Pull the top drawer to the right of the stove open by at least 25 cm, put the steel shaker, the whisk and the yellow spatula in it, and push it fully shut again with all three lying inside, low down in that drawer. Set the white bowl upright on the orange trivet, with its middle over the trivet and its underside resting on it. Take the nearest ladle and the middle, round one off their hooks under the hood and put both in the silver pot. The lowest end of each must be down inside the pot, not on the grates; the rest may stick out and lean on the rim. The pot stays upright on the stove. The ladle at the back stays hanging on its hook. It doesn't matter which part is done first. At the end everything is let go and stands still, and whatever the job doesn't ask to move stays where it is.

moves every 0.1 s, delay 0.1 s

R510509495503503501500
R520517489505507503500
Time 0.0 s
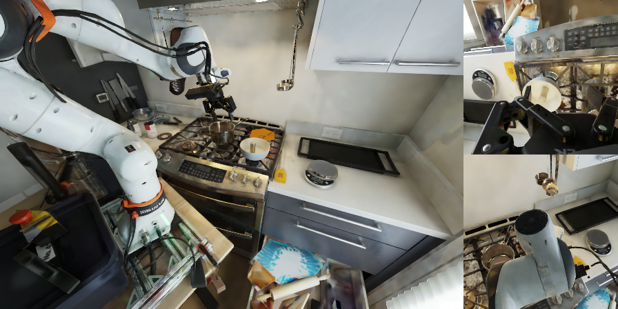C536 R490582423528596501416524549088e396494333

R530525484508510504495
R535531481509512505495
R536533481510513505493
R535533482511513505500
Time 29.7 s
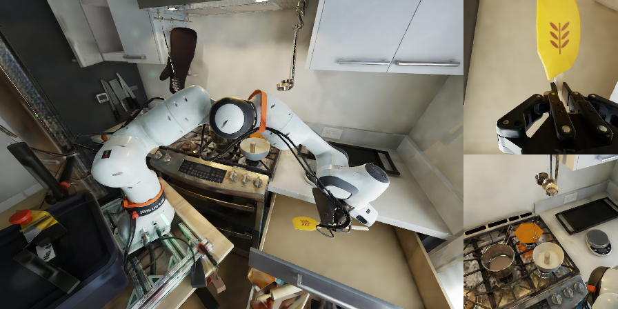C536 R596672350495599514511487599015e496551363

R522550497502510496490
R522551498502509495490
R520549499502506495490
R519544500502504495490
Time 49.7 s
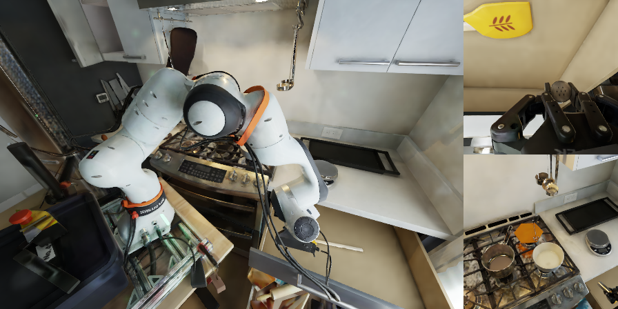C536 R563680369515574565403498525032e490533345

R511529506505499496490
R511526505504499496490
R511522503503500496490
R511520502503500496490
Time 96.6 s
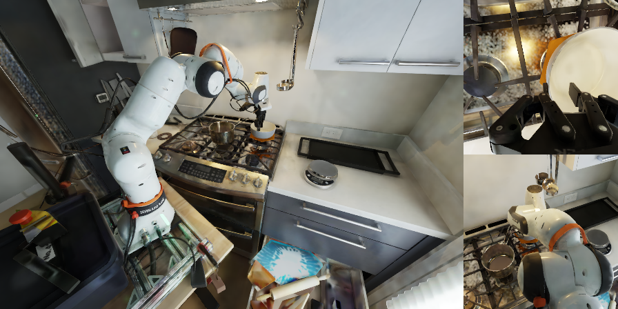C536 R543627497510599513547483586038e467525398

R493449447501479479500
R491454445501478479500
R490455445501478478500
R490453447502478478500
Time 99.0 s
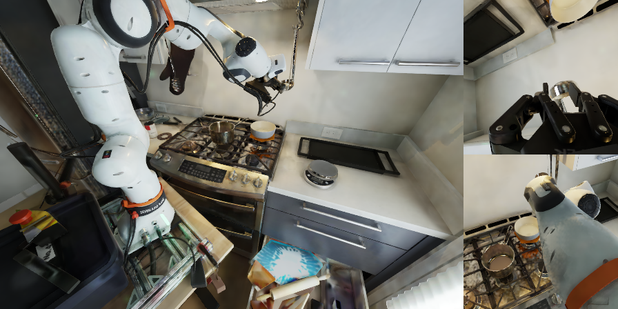C536 R558557468554555564434481572038e435492369

R516426503503478478500
R516428503503478478500
R515430503503479478500
R511444502503483482500
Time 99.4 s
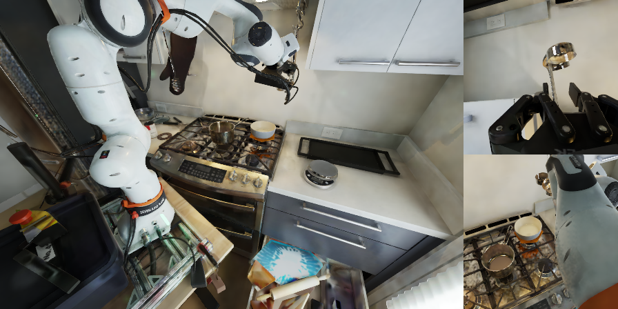C536 R564538469549542577417494556038e435492367

R507458502502488486500
R503476503501493491500
R500487503501496495500
R498493503501497497500
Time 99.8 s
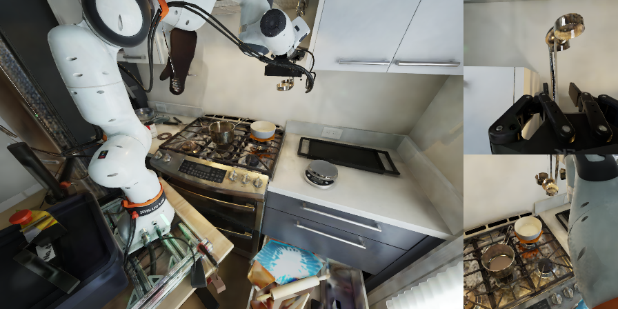C536 R567526469545535582411503546038e436492366

R498494502
R498494501
R498493500
R497493500
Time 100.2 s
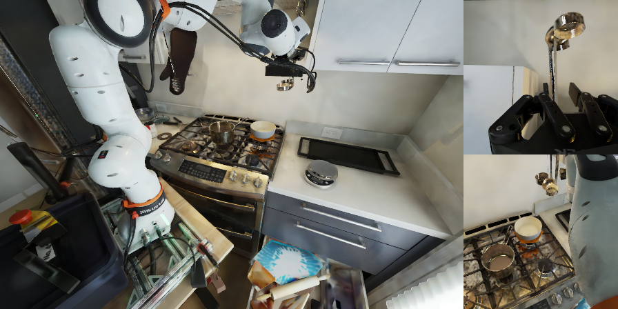C536 R567527470544535583411504545038e437492366

R497493500
R497493500
R497494500
R497494500
R497494499
R498495499
R498495499
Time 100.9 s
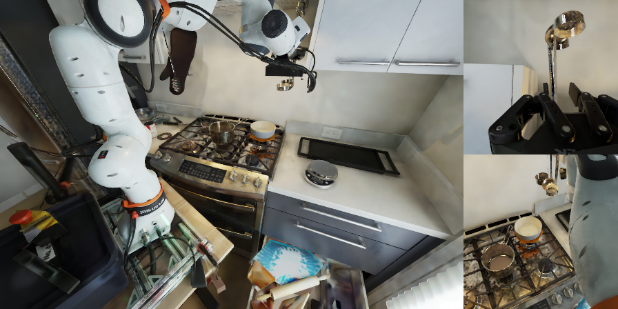C536 R567526470544534583411504545038e437492366

R498495499
R498496499
R498496499
R498496499
R498497498
R498497498
R498497498
R498497498
R498497498
R498497498
R498498499
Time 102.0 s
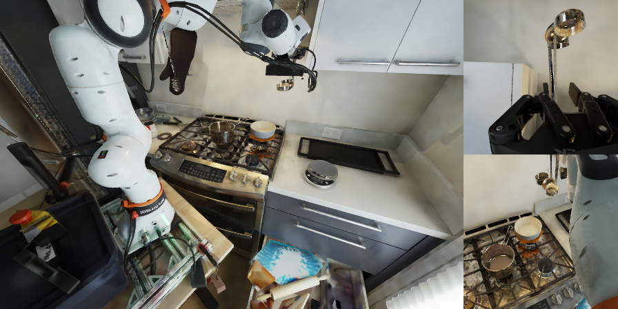C536 R567525470543534584411505544038e437492366

R497498499
R503504512
R509509524
R515514534
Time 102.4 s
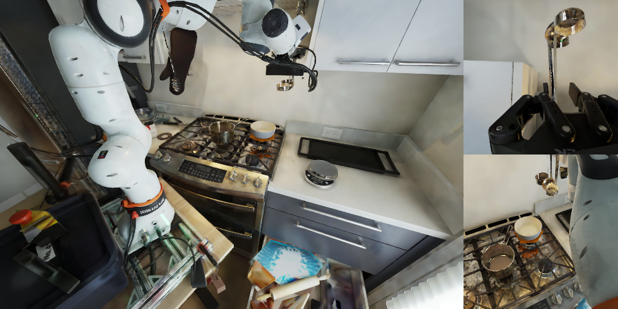C536 R567525471543533584410505544038e438492366

R520517538
R522517535
R522515531
R521512527
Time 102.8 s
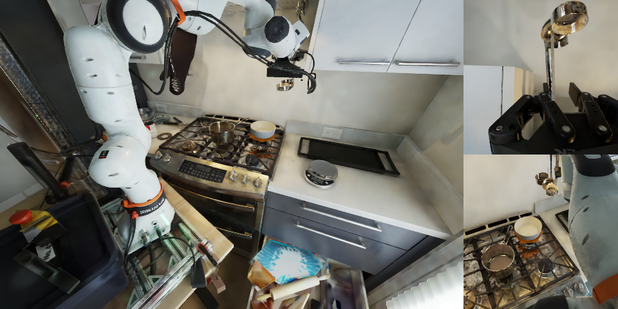C536 R569529479541533585410504543038e444494368

R518509523499503499500
R515507520499503500500
R513506518499503500500
R511506516499503500500
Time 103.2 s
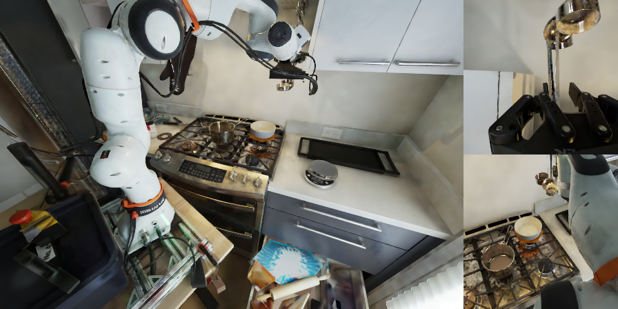C536 R573531484541533585410505542038e450497371

R509505513499503500500
R507504510499503501500
R504502505498503501500
R502501501498503501500
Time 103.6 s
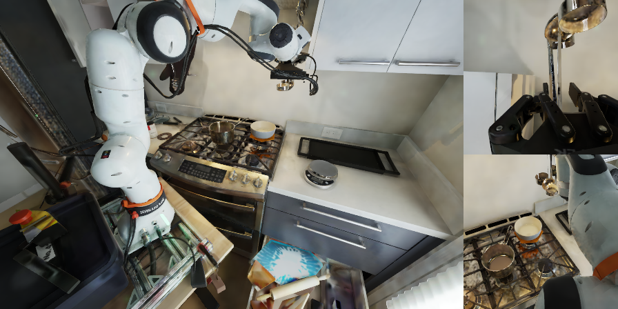C536 R574531486541532585409505542038e452499372

R500500498499503500500
R500501498499503500462
R500501498499503500462
R500501498499503500464
